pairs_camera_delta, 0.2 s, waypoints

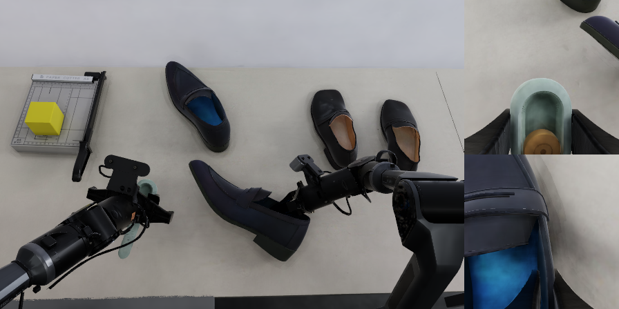R 104 129 859, -80 39 45, 47 -4 88, 7. L -183 86 760, 11 -11 99, 95 29 -7, 42. Camera 859, 4 -47 -88

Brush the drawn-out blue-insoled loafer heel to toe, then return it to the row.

R: position x=+1 y=+1 z=+0 rotation rx=-0.7 ry=+0.2 rz=+0.1 grip=-7 | L: position x=-6 y=+4 z=-6 rotation rx=+0.4 ry=+2.6 rz=-1.3 grip=-42
